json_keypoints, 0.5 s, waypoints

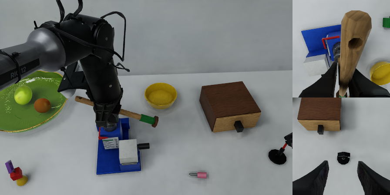R 281 -293 121, 57 7 -82, 12 -99 0, 47. L 368 102 115, 8 -5 -100, 99 -9 9, 15. Camera 8 25 540, 69 0 -72, -3 -100 -3
{"right": {"points": [212.0, -300.7, 218.7, 276.8, -259.3, 120.6, 284.7, -326.1, 120.7]}, "left": {"points": [357.8, 108.2, 234.6, 385.1, 100.8, 116.7, 350.7, 103.9, 113.6]}}

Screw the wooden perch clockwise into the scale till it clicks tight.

{"right": {"points": [212.0, -300.8, 218.7, 276.7, -258.4, 120.7, 284.7, -327.3, 120.7]}, "left": {"points": [358.7, 116.8, 229.4, 387.1, 109.3, 111.8, 353.2, 112.4, 108.4]}}
